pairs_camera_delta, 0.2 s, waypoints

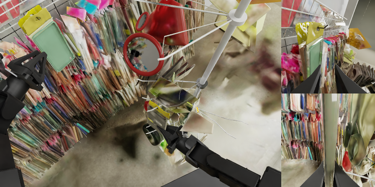R 75 125 792, -74 -53 41, 66 -67 33, 10. L -282 -107 587, 38 -83 40, 90 24 -37, 24. Camera 1380, 0 -44 -90

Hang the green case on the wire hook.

R: position x=+6 y=-4 z=+3 rotation rx=+0.2 ry=+0.2 rz=-0.2 grip=-10 | L: position x=-3 y=+9 z=-7 rotation rx=+0.3 ry=-0.6 rz=-0.7 grip=+1
